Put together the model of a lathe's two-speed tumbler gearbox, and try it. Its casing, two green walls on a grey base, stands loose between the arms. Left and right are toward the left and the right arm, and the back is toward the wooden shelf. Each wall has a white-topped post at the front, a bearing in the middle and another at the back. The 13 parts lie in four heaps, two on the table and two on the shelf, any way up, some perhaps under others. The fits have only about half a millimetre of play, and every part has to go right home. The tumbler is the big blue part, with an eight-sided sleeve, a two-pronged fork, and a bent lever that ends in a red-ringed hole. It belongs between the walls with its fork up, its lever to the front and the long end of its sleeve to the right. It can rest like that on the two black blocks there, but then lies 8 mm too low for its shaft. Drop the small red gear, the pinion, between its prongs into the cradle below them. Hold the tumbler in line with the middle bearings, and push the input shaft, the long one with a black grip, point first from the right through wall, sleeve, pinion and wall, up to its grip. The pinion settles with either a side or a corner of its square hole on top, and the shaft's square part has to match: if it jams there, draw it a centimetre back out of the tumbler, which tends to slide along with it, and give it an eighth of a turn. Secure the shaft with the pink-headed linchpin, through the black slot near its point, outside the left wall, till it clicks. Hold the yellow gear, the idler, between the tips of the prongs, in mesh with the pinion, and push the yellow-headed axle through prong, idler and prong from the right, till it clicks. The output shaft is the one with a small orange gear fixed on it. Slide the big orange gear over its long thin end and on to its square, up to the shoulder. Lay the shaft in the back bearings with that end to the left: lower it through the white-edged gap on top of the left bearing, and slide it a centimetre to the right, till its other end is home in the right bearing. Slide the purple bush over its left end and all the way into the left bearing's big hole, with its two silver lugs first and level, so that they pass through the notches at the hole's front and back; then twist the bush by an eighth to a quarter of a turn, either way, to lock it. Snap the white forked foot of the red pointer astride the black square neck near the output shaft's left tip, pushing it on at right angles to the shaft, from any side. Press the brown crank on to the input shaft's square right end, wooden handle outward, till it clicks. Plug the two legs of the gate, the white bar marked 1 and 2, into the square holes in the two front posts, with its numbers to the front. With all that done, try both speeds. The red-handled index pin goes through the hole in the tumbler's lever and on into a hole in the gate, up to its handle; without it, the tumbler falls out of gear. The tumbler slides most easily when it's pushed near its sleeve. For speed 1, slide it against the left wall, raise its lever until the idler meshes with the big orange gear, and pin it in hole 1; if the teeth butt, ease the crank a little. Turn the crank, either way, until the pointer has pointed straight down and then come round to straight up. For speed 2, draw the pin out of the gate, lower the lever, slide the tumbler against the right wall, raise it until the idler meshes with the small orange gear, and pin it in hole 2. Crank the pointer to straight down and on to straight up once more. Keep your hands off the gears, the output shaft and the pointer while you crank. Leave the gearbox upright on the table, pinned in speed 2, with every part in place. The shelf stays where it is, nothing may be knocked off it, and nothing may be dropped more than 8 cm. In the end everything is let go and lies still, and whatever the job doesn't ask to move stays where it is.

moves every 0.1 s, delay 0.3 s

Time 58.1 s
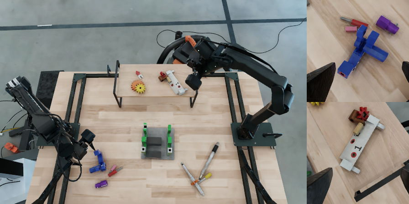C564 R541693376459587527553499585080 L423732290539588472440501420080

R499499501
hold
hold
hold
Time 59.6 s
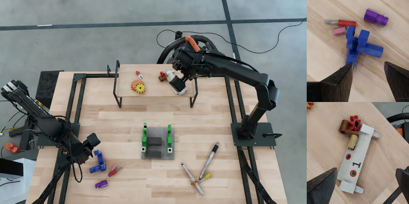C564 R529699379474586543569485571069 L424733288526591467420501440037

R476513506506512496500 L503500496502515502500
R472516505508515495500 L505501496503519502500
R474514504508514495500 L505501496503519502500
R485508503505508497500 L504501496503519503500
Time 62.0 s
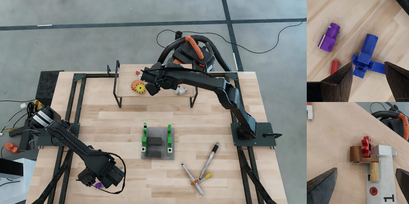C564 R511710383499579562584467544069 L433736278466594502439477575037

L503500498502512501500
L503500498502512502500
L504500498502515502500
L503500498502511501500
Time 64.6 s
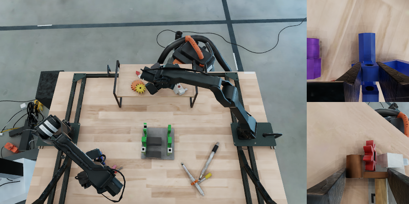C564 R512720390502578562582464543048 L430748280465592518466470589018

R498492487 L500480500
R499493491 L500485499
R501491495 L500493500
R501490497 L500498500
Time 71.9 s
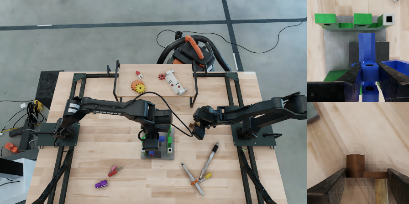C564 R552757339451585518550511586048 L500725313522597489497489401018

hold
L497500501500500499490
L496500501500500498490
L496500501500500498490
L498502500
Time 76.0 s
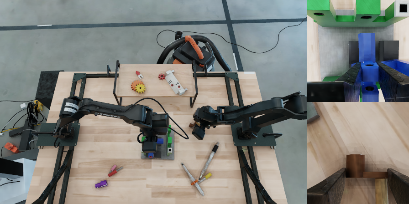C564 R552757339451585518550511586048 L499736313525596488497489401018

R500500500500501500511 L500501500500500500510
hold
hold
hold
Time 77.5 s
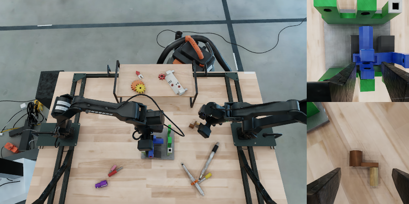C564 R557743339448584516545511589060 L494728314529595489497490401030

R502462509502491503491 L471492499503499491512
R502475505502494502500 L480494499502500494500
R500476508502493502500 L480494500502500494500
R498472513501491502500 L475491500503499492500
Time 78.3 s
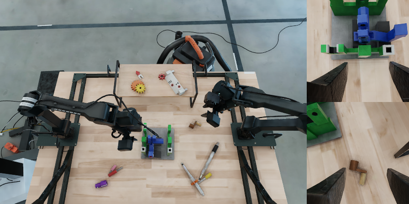C564 R557723345442581508528511595048 L478721314545589495496497400049

R488472524503487503500 L471490499503499490500
R492483516502491502500 L481494499502500493500
R489488518502492502500 L493497500
R484489523501490503500
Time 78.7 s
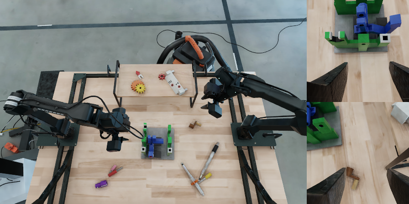C564 R554714352439579502516510598048 L469718314554584498496500400049

R481486529502487504500
R487491519502491502500
R485494519502492502500
R480496523501491502500
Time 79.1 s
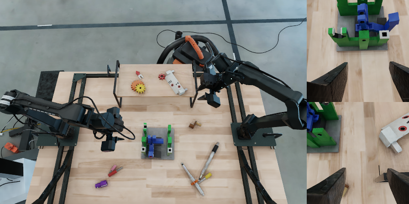C564 R548708362436576494500508600048 L465717314558582499496502400049

R477496529502489503500
R485498519501493502500
R484501518501493502500
R479502523502491502500
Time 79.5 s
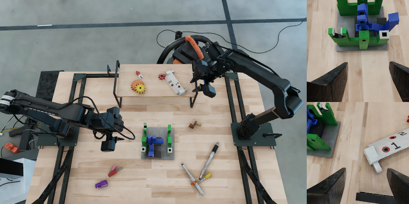C564 R541706371435575487487506599048 L465717314558582499496502400049

R475503528502490503500
R483501518501493502500
R483503517501494501500
R478505521502492502500
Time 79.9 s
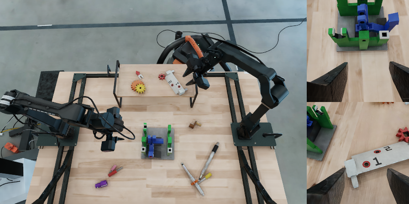C564 R535707378434573482478504597048 L465717314558582499496502400049

R475507524502491502500
R482505517501494502500
R486504514501495502500
R487504513501495501500
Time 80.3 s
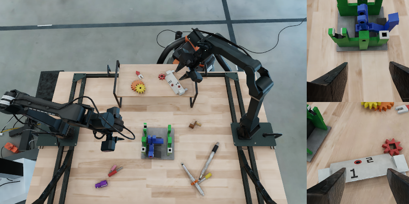C564 R525709388435572476466501594048 L466717314558581499496502400049

R487504511501495501500
R489504509500497501500
R491503507500498501500
R493502506501498501500
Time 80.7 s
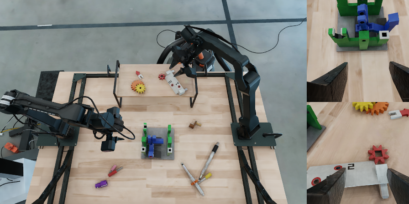C564 R521711393435571472461500592048 L466717314558581499496502400049

R494502505
R495501504500498501500
R496501503
R496501503
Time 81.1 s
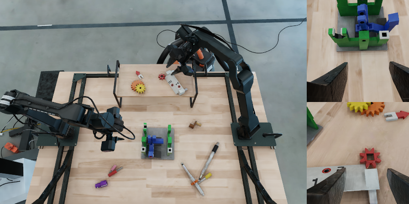C564 R517712395436571471458499591048 L466717314558581499496502400049

R496501503501499500500
R496501503
R498500501
hold
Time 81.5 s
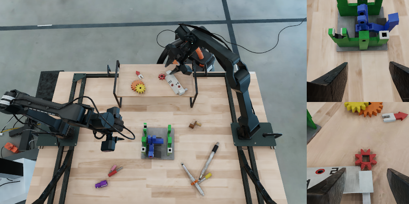C564 R516713397436570470456499590048 L466717314558581499496502400049

hold
hold
R490511495500498500500
R481520491
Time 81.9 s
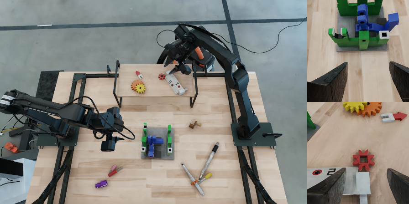C564 R515713397436570470456499590048 L466717314558581499496502400049

R485517492
R490512495
R491510497
R492509496
R495506497
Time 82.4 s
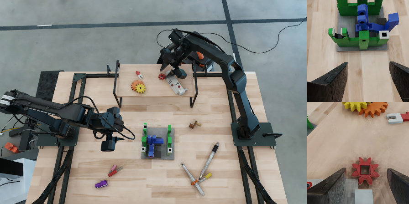C564 R510719394436570468454499589048 L466717314558582499496502400049

R498503499499500500477
R499502500500500500477
R500500500500500500485
R500500500500500500489
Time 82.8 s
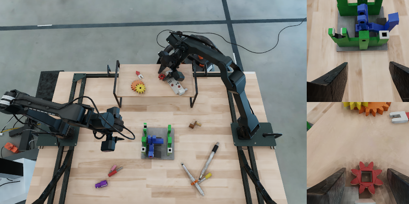C564 R507722393436570468454498589040 L465717314558582499496502400049

R500501500500500500489
R500500500500500500489
R500493500
R500484499
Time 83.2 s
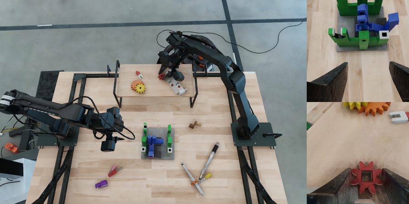C564 R507722393436570468454498589036 L465717314558582499496502400049

R500477499
R501476499
R501485500
R500495500
hold
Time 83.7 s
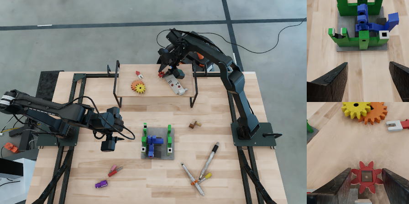C564 R507716393437570468454498589036 L465717314558582499496502400049

hold
hold
hold
R498502488505495500490
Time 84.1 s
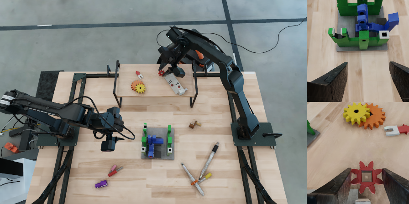C564 R507714393437570468454499589036 L465717314558582499496502400049

R496503476511491499490
R495504467515489499490
R495505466516489499490
R495505465515490500490
R494505465514490501490
R496503476509493501490
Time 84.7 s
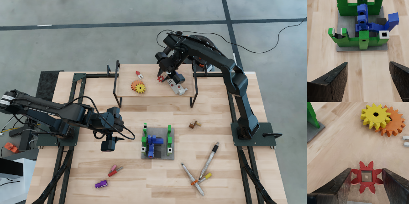C564 R505715382442577473442485580036 L465717314558582499496502400049

R496502476509494501490
R496503471511493502490
R495504472510493502490
R495503472509494502490
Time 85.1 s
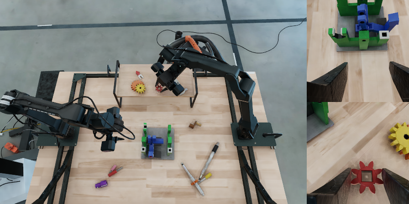C564 R504717371444580477434474571036 L465717314558582499496502400049

R495503470511494502490
R495503470510493502490
R496504471510493503490
R495504469510493504490
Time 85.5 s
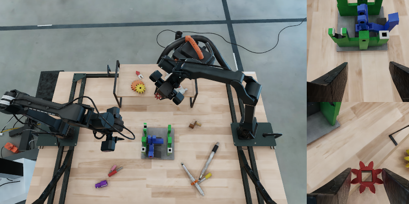C564 R502719360444581484429463560036 L465717314558582499496502400049

R495504469510494503490
R495503469509494504490
R495503468510494505490
R495503469510494504490
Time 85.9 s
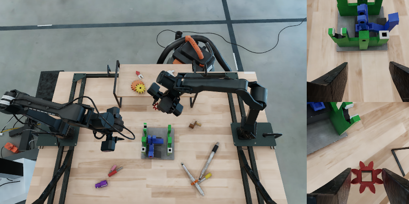C564 R500720347442581489425453547036 L465717314558582499496502400049

R497501484520478503490
R499499497531463503490
R500499501537454503490
R500499500537454502490
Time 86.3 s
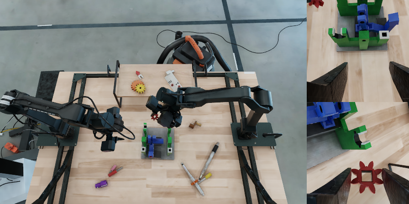C564 R498722335439579494423443530036 L465717314558582499496502400049

R500499500537454502490
R500499499537453502490
R500499500538454502490
R499499500538454502490
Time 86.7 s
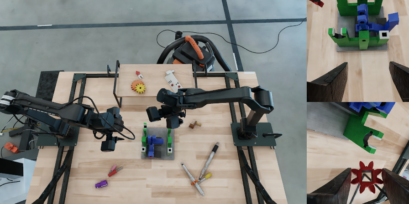C564 R498722335440580494431444455036 L465717314558582499496502400049

R497502486527470503490
R495502472516485505490
R496502477506496504490
R497501481506496504490
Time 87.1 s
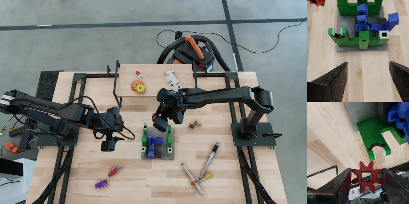C564 R498722334441581495479478405036 L465717314558582499496502400049

R497501482506496505490
R497502478506496504490
R498501487504498503490
R498500490504498503490
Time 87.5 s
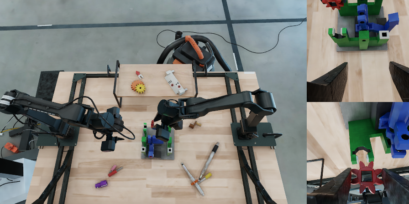C564 R497724325437578498489489401036 L465717314558582499496502400049

R498502490504498503490
R498500490503498502490
R499500492502498502490
R499500494502498502490
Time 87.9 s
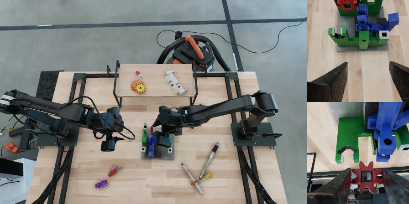C564 R496724319433574501494496400036 L465717314558582499496502400049

R499501495
R499499495502499501490
R499499495502499501490
R499501495502499502490
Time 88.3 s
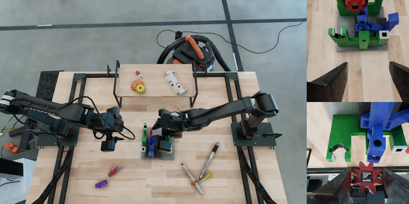C564 R495725316432573501496498400036 L465717314558582499496502400049

R499501497
hold
hold
hold
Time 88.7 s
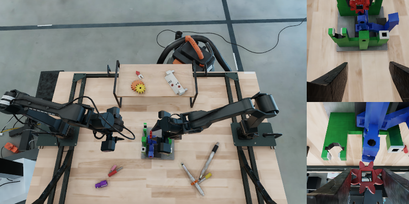C564 R495725314430572502498500400036 L465717314558582499496502400049

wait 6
R501500501498501500490
R503501502497502500490
R503502502
R501503500
R500504499
R500504499
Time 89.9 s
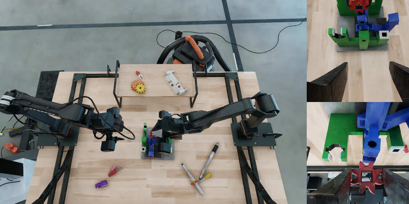C564 R496725315430572502496499400036 L465717314558582499496502400049

R500504500
R500505499
R500505499
R500505499
